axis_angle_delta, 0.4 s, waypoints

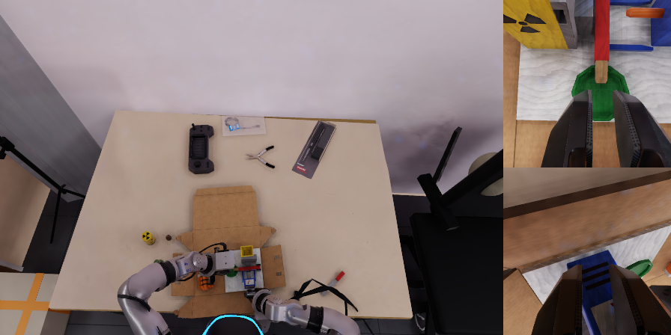R 203 -34 34, 35 37 -86, -12 93 35, 18. L 271 46 41, 8 -59 -81, -99 -15 0, 15. Camera 67 -23 1098, 48 1 -87, 5 -100 2

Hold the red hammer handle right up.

right position: -0.1 0.3 -0.7; rotation: -0.50 -0.70 0.52 1.4; gripper: 1.7
left position: 0.0 0.0 0.0; gripper: 1.6
